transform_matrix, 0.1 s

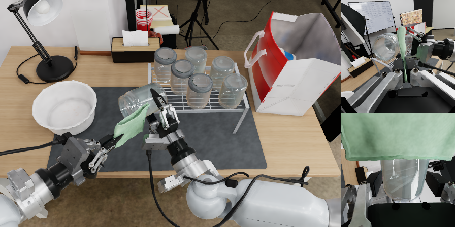R 590 30 316, 86 46 22, -9 -28 96, 75. L 472 98 323, 69 -71 -16, -73 -67 -14, 6. Camera 153 14 857, 58 -6 -81, -5 -100 4
right matrix: -0.504 -0.089 0.859 0.590 0.841 -0.278 0.465 0.030 0.197 0.956 0.215 0.316; gripper: 0.075
left matrix: 0.013 -0.727 0.687 0.472 -0.210 -0.673 -0.709 0.098 0.978 -0.135 -0.162 0.323; gripper: 0.006

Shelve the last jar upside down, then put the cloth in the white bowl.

right matrix: -0.511 -0.216 0.832 0.589 0.847 -0.295 0.443 0.032 0.149 0.931 0.333 0.296; gripper: 0.034
left matrix: 0.250 -0.671 0.698 0.476 0.038 -0.713 -0.700 0.102 0.968 0.202 -0.152 0.326; gripper: 0.000
